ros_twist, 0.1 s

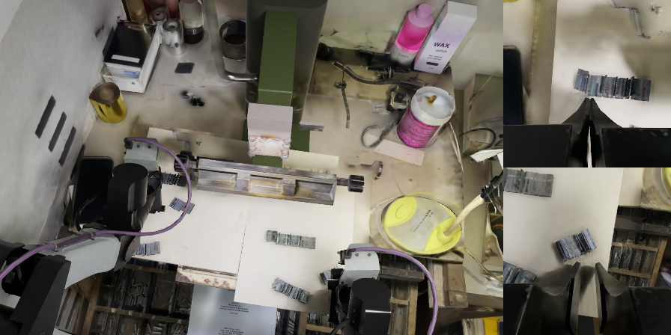R 191 -214 23, 76 7 -64, 10 -99 2, 16. L 369 184 20, 83 1 -56, 1 -100 0, 0. Camera 9 -44 901, 43 2 -90, 9 -100 2

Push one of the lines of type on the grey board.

right_twist: {linear: {x: 0.004, y: -0.001, z: -0.012}, angular: {x: 0.00, y: -0.02, z: -0.01}}
right_gripper: {position: 0.016}
left_twist: {linear: {x: -0.015, y: 0.001, z: 0.043}, angular: {x: 0.00, y: 0.00, z: 0.00}}
left_gripper: {position: 0.000}
